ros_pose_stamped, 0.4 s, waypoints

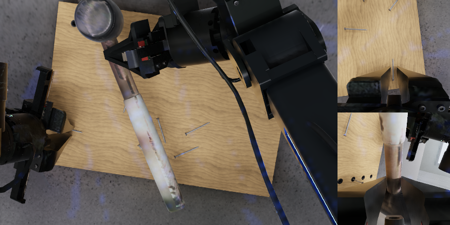R 419 91 119, -13 87 -47, -15 45 88, 20. L 311 179 39, -10 -30 -95, -96 29 1, 9. Camera 428 4 708, -14 5 -99, -2 -100 -5
right_pose: {position: {x: 0.4189, y: 0.0913, z: 0.1192}, orientation: {x: 0.096, y: -0.852, z: -0.514, w: 0.017}}
right_gripper: {position: 0.0200}
left_pose: {position: {x: 0.3115, y: 0.1789, z: 0.0389}, orientation: {x: 0.587, y: -0.793, z: 0.093, w: 0.133}}
left_gripper: {position: 0.0095}

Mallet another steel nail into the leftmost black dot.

right_pose: {position: {x: 0.4190, y: 0.0912, z: 0.1192}, orientation: {x: 0.096, y: -0.852, z: -0.514, w: 0.016}}
right_gripper: {position: 0.0000}
left_pose: {position: {x: 0.3136, y: 0.1787, z: 0.0404}, orientation: {x: 0.587, y: -0.794, z: 0.097, w: 0.129}}
left_gripper: {position: 0.0000}
